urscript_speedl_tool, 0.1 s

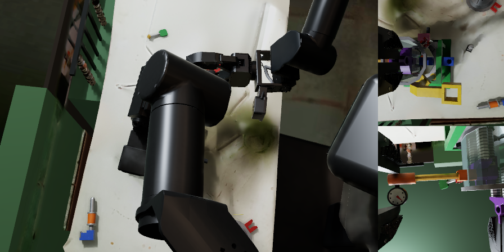R -10 917 431, -100 2 2, -2 -100 6, 52. L -60 844 253, 1 100 6, -97 0 25, 5. Camera 1105, 0 96 30, 100 0 0

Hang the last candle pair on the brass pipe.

speedl(in_tool([0.000, 0.000, 0.000, 0.00, 0.00, 0.00]), a=5) # right
rq_move(137) # right
speedl(in_tool([-0.001, 0.006, 0.024, 0.00, 0.00, 0.00]), a=5) # left
rq_move(255) # left
